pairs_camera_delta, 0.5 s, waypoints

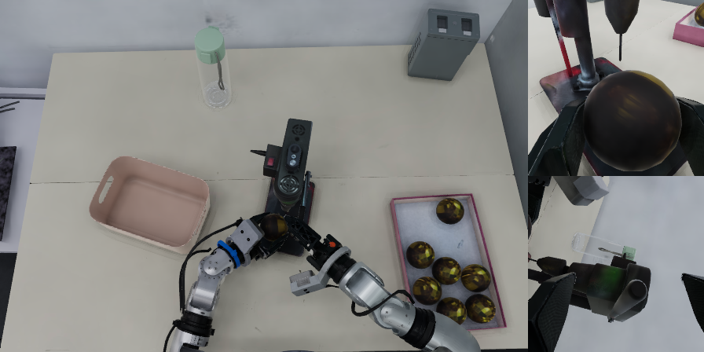R 56 94 898, -68 -59 44, -26 -36 -89, 80. L 25 108 1053, 76 -47 45, 63 71 -33, 56. Camera 1079, 1 -39 -92

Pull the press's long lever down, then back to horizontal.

R: position x=-1 y=+0 z=-1 rotation rx=+0.1 ry=-0.2 rz=-0.2 grip=+1 | L: position x=+28 y=-11 z=+27 rotation rx=+0.2 ry=-1.6 rz=+0.5 grip=-7
